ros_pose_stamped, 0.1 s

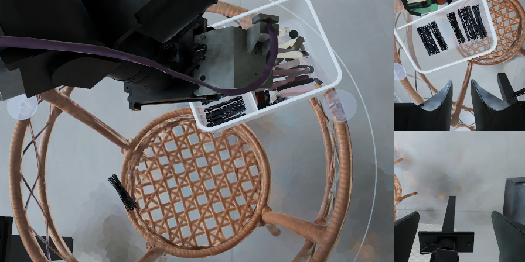R 275 -439 323, 50 0 -87, 2 -100 1, 87. L 198 49 125, 10 -40 -91, -99 -1 -11, 22. Camera 13 -29 700, 21 9 -97, 2 -100 -9
right_pose: {position: {x: 0.2754, y: -0.4388, z: 0.3228}, orientation: {x: 0.966, y: 0.010, z: 0.259, w: 0.003}}
right_gripper: {position: 0.0870}
left_pose: {position: {x: 0.1979, y: 0.0491, z: 0.1253}, orientation: {x: 0.685, y: -0.696, z: 0.184, w: 0.109}}
left_gripper: {position: 0.0215}

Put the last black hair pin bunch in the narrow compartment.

right_pose: {position: {x: 0.2755, y: -0.4388, z: 0.3230}, orientation: {x: 0.966, y: 0.009, z: 0.259, w: 0.003}}
left_pose: {position: {x: 0.1275, y: 0.0899, z: 0.1065}, orientation: {x: 0.502, y: -0.851, z: 0.087, w: 0.128}}
left_gripper: {position: 0.0217}
